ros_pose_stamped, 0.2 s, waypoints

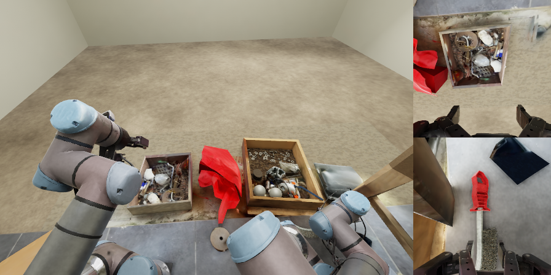R 213 -438 49, 1 -8 -100, -100 -9 0, 42. L 375 370 423, 48 1 -88, -3 100 0, 87. Camera -47 60 922, 69 4 -72, 4 -100 -2
right_pose: {position: {x: 0.2135, y: -0.4377, z: 0.0491}, orientation: {x: 0.738, y: -0.674, z: 0.029, w: 0.026}}
right_gripper: {position: 0.0417}
left_pose: {position: {x: 0.3753, y: 0.3702, z: 0.4225}, orientation: {x: -0.015, y: 0.969, z: 0.003, w: 0.248}}
left_gripper: {position: 0.0872}

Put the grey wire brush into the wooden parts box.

right_pose: {position: {x: 0.2115, y: -0.4398, z: 0.0471}, orientation: {x: 0.733, y: -0.679, z: 0.032, w: 0.028}}
right_gripper: {position: 0.0581}
